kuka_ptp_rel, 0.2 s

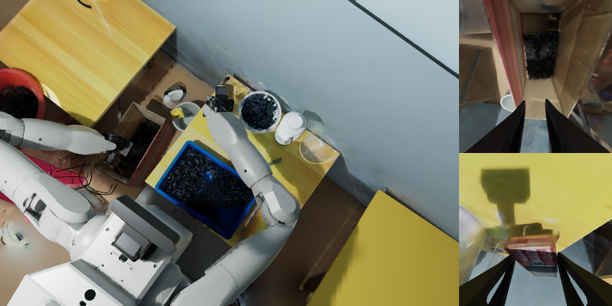R joints -67 -15 89 82 58 38 64, 620 132 550, 36 8 -93, -40 91 -8, 63. L joints 25 87 -85 -119 -72 -14 37, 243 405 385, 13 2 -99, -13 99 0, 30. Camera 290 -124 1962, 13 8 -99, 59 -81 1

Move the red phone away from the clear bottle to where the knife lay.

R: PTP_REL {A1 -0.69, A2 -0.18, A3 0.09, A4 0.71, A5 -1.26, A6 -0.20, A7 0.82}
R: GRIP(42.6)
L: GRIP(30.8)
